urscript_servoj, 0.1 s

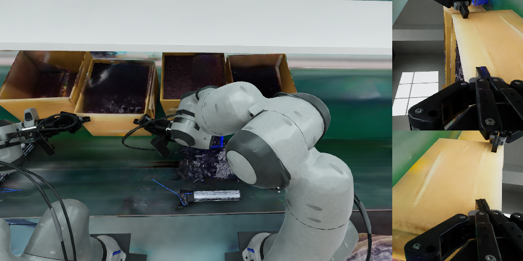R joints 31 28 8 -122 143 131 -78, 494 204 138, 38 89 -25, 4 25 97, 0. L joints 79 43 -40 -119 -50 104 55, 501 409 146, 34 -93 -11, -5 10 -99, 1. Camera -8 -11 942, 50 -4 -87, -2 -100 3
servoj([0.5363, 0.4962, 0.1369, -2.1341, 2.4942, 2.2937, -1.3585]) # right
rq_move(255) # right
servoj([1.3806, 0.7587, -0.7029, -2.0847, -0.8719, 1.8224, 0.9668]) # left
rq_move(253) # left

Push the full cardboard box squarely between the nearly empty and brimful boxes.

servoj([0.5256, 0.5007, 0.1214, -2.0975, 2.5009, 2.3045, -1.3552]) # right
rq_move(254) # right
servoj([1.3730, 0.7630, -0.7184, -2.0666, -0.9097, 1.8469, 0.9592]) # left
rq_move(255) # left
